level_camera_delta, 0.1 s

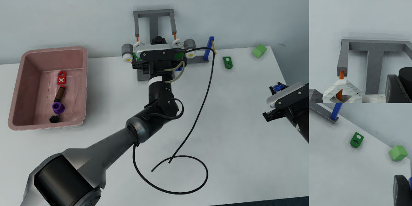R 350 541 316, -10 40 91, 80 -51 31, 18. L 12 481 433, -3 5 100, 100 -2 3, 22. Camera 703, 0 89 45, 100 0 0

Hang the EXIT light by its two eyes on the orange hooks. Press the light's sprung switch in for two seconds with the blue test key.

R500500500500500500485 L497508513498500502478
